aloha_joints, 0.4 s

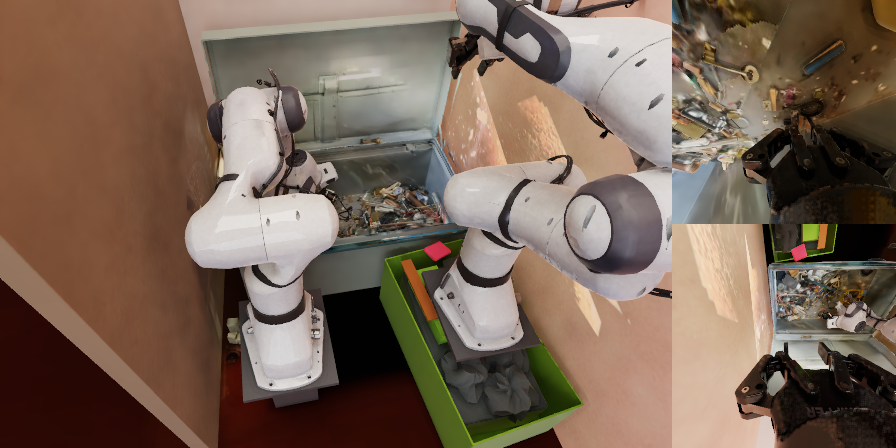R joints -3 -64 -1 -155 -1 110 -6, 308 -249 662, 34 -1 -94, 0 100 -1, 56. L joints 0 75 -10 -100 31 194 2, 587 36 17, 29 -28 -92, 60 80 -5, 21. Camera -468 189 1138, 64 -12 -76, -19 -98 -1
[0.004, 1.302, -0.168, -1.750, 0.544, 3.391, 0.038, 0.24, -0.054, -1.124, -0.023, -2.701, -0.010, 1.927, -0.098, 0.64]

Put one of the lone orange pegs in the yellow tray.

[0.005, 1.308, -0.171, -1.742, 0.544, 3.382, 0.040, 0.00, -0.054, -1.124, -0.023, -2.701, -0.010, 1.927, -0.098, 0.64]
